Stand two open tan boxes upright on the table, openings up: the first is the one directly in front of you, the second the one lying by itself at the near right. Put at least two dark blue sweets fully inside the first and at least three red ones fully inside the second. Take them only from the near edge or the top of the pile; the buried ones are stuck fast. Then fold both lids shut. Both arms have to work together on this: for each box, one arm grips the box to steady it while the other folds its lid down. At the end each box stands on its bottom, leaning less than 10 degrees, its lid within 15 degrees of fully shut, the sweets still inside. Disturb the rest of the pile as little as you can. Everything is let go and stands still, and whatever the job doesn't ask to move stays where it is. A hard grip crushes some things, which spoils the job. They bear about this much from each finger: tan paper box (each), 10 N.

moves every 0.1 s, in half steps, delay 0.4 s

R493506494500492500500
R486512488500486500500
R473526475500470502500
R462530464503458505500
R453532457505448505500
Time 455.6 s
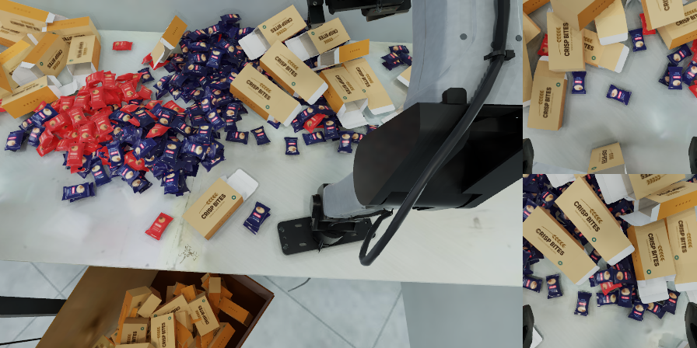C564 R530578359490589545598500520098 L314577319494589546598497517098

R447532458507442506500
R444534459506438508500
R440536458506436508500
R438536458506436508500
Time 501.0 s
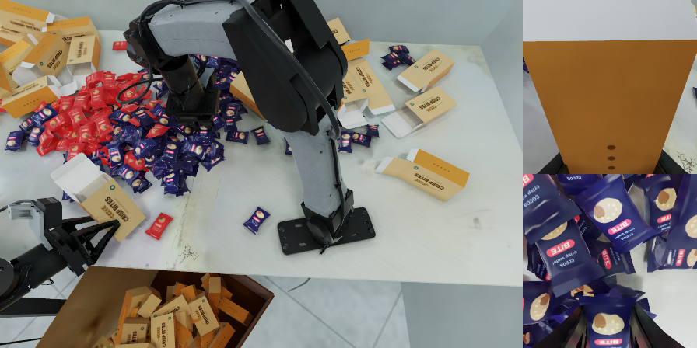C564 R466636345509600501599491495029 L426633290560536571579457456040

hold
R498480500 L500502500504498499500
R496460499 L500502500509496498500
R488436489505494503500 L500506502515494498500
R481418477508486508500 L495512503518492501500
R486430472509486506500 L493514504516492502500
R478434457513476514500 L490510506516492502500
R470440453520470519500 L488508505516490500500
R463446443523462522500 L488512505516492502500
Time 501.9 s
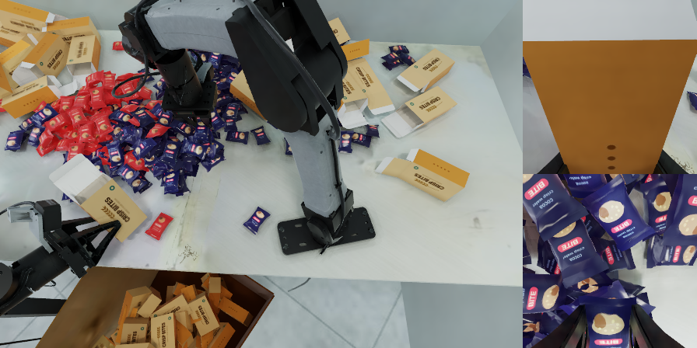C564 R465632346509600502600491496029 L428632289560532573578457455040

R457452440525458525500 L486514505514492503500
R452456447526458527500 L486510505509494504500
R449456450526458527500 L486510505505496505500
R446456451528458530500 L487512503504498507500
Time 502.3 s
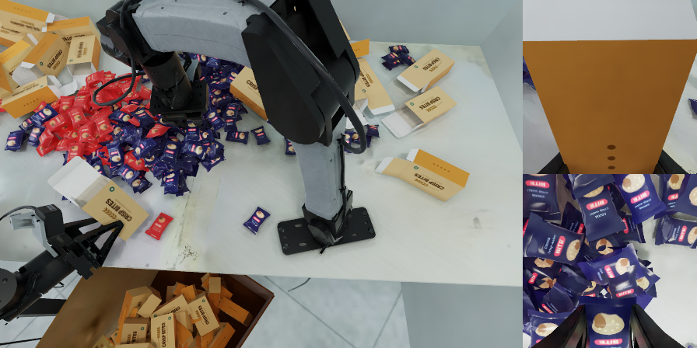C564 R462625338504600508600496508029 L428632289559526577579458454040

R444454451528458530500 L487516501502498507500
R444452451527458532500 L489516501502498507500
R444450451527458532500 L494512500
R443450448529458534500 L496506499
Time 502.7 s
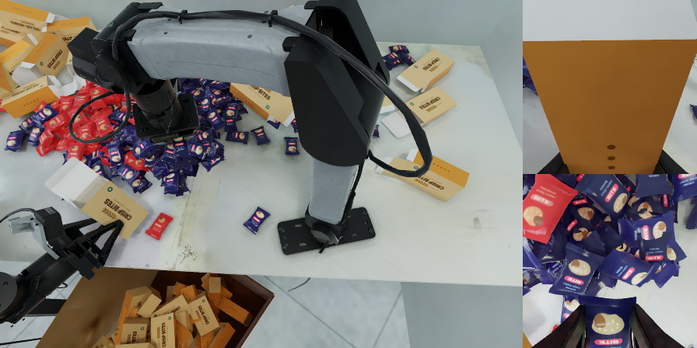C564 R456620327492598517595502530029 L428632290557522579579459454040

R443448448529458534500
R441446448527458534500
R438444449526460535500
R439444447526460535500
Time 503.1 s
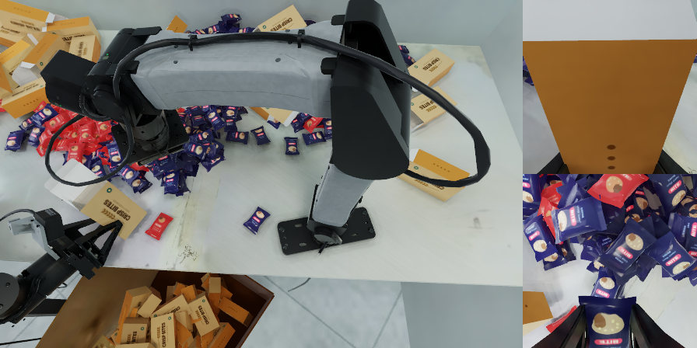C564 R450616317478594524586507551029 L427634290556523580580462455040

R439444446526460535500
R451450465519470530500
R454448470517474529500
R459450473515476529500
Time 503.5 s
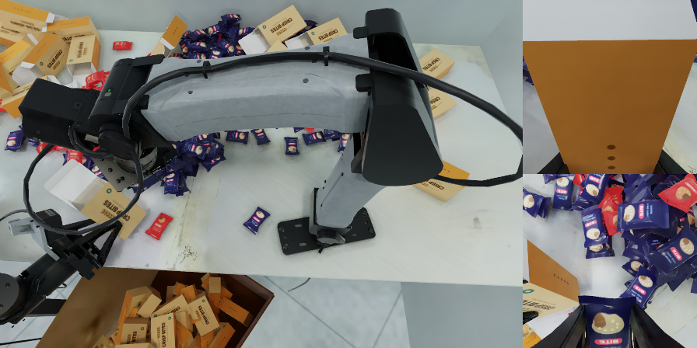C564 R443613307462588527571509570029 L427634290556523580581462455040

R462452472515478529500
R465452468512478528500
R467452475510480525500
R470454478508484525500
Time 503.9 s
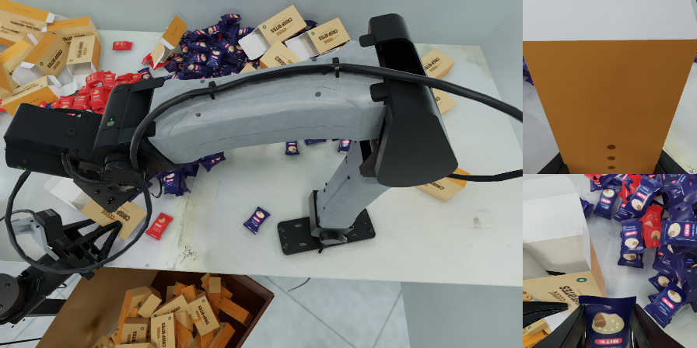C564 R438610300451583527558508581029 L427634290556523580581462455040

R472456481509486523500
R477458484505490520500
R479458486505490520500
R479460484505490522500
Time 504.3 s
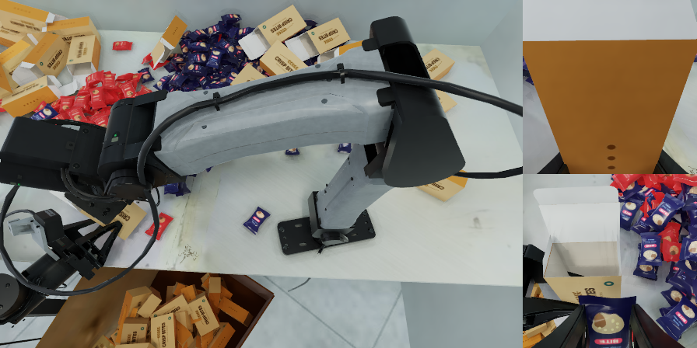C564 R435608296444578526549506587029 L427634290556523580581462455040

R476458482505488522500
R478460482505490522500
R481458487503492519500
R484462492501496519500
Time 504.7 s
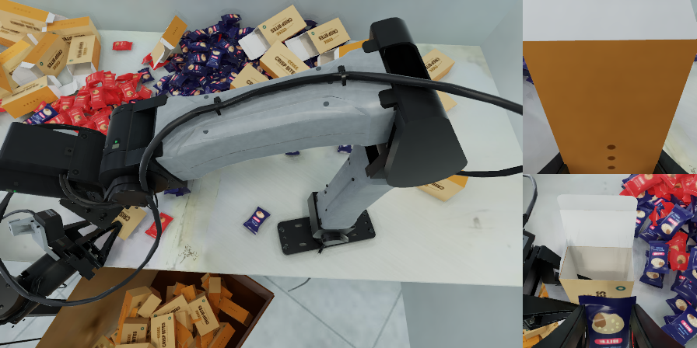C564 R433607294441576525544504590029 L427634290556523580581462455040

R487464495500498516500
R487464495500498516500
R489464495500498516500
R489468495499498514500
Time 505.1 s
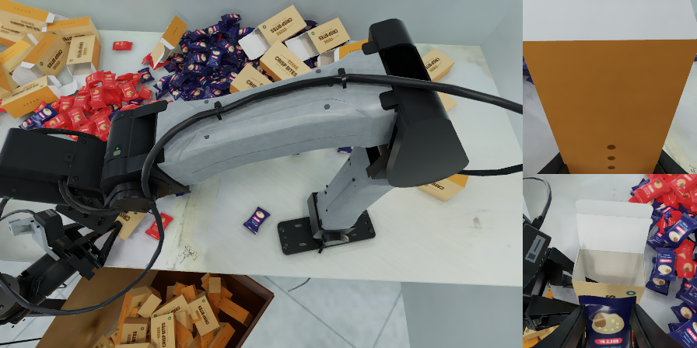C564 R432606292438574525540503591029 L427634290556523580581462455040

R493478496499498510500
R496492499
hold
hold
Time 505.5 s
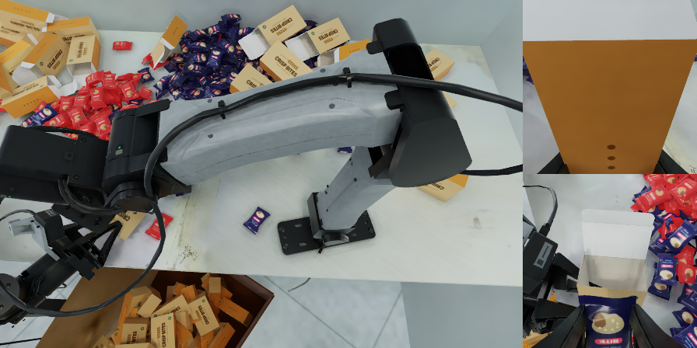C564 R431604292435572524539505592029 L427634290556523580581462455040

hold
hold
R489492503500498506500
R475480508503496513500
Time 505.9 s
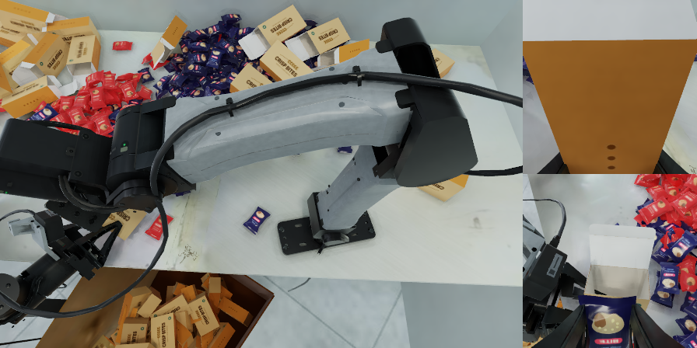C564 R430602292432569524539506592029 L427634290556523580581462455040

R459476516504494517500
R445474521503494519500
R440492526502496515500
R436512525500496508500
R437524521499496504500
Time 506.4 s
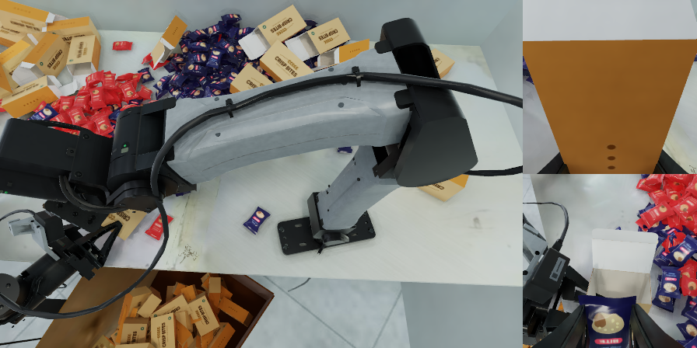C564 R429601292430567524537506593029 L427634290556523580581462455040

R439522522499496506500
R451518513498496508500
R464520505498496508500
R480524497498496508500
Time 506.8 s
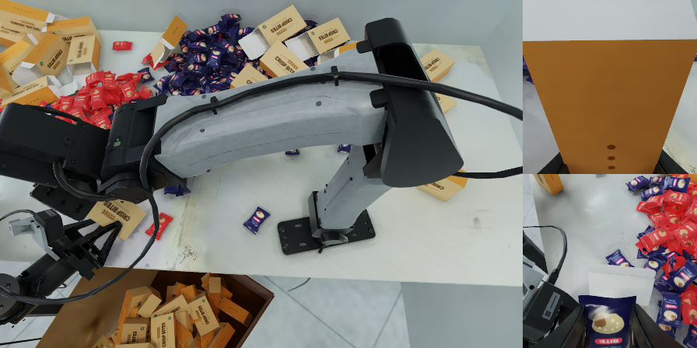C564 R422601296426563525536506593029 L427634290556523580581462455040

R493538494
R497538495
R498528493
R495518495
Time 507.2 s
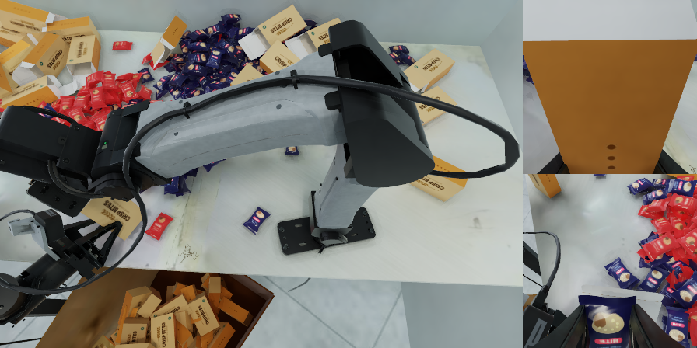C564 R417604298425561524535507593029 L427634290556523580581462455040

R498520493
R500520494
R498516491
R498514491
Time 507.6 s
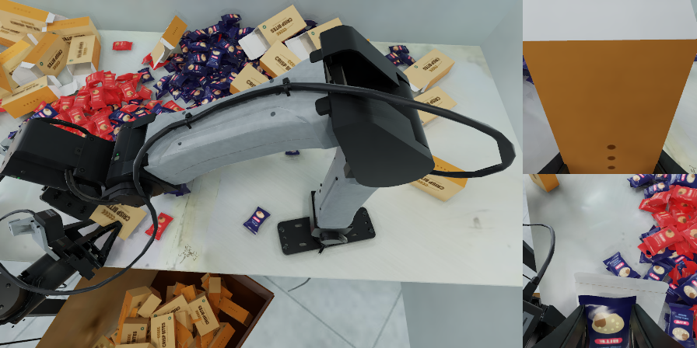C564 R418609298425561524535507593029 L427634290556523580581462455040

R500514492
R500514494
R499510496
R497504497
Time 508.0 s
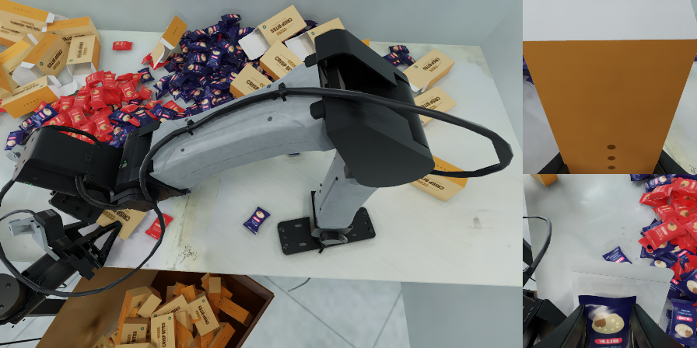C564 R419613298425561524535507594029 L427634290556523580581462455040

R494498499
R494498499
R496500499
hold
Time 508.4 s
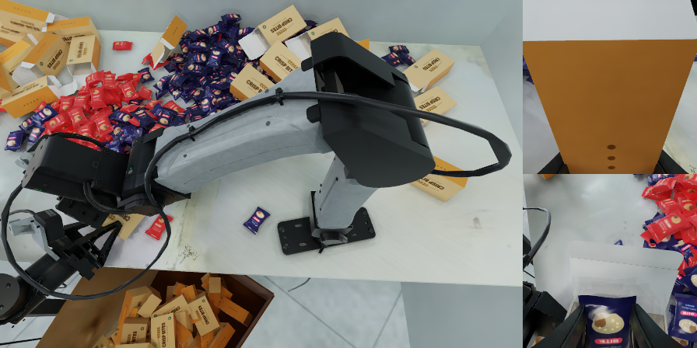C564 R420615297425561523534506594029 L427634290556523580581462455040

hold
hold
hold
hold
